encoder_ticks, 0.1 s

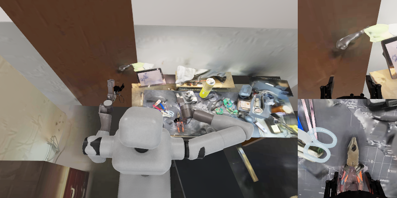R joints 82 71 -114 -123 131 33 -56, 293 -263 20, 11 1 -99, 11 -99 0, 57. L joints 1 10 2 -101 -7 28 -5, 567 236 108, 94 -14 -31, -15 -99 0, 70. Camera -164 -32 1217, 48 1 -88, 3 -100 0
2980,2860,747,652,3534,2420,1413,57,2056,2159,2075,896,1966,2365,1988,70

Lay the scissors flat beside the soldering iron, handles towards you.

2978,2861,746,651,3533,2419,1414,59,2056,2159,2075,896,1966,2365,1988,70
